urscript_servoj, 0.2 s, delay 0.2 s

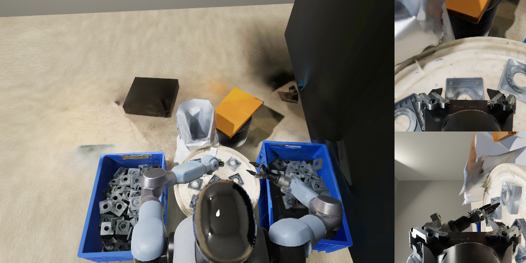R joints -25 42 -52 45 119 -35 -72, 496 -240 144, 49 87 0, 0 0 -100, 103. L joints 3 -81 66 -58 -100 23 -37, 602 -58 13, 47 -17 -86, -34 -94 0, 90. Camera -100 46 1399, 57 0 -82, -3 -100 -3
servoj([-0.4433, 0.7314, -0.9133, 0.7790, 2.0758, -0.6131, -1.2538]) # right
rq_move(2) # right
servoj([0.0450, -1.4175, 1.1461, -1.0117, -1.7389, 0.4053, -0.6379]) # left
rq_move(33) # left

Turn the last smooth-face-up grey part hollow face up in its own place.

rq_move(0) # right
servoj([0.0176, -1.2900, 1.1408, -1.2889, -1.7245, 0.4004, -0.7115]) # left
rq_move(8) # left
